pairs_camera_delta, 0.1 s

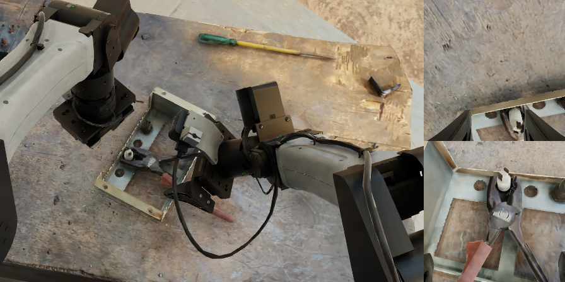R -52 43 778, -81 15 57, 21 -82 53, 96. L -177 -13 755, -14 45 88, 64 -64 43, 41. Camera 759, 5 -46 -89

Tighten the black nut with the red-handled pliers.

R: position x=+0 y=-8 z=-6 rotation rx=+1.6 ry=-0.1 rz=+0.2 grip=+1 | L: position x=+1 y=-11 z=-4 rotation rx=+1.4 ry=+0.9 rz=+0.1 grip=+1
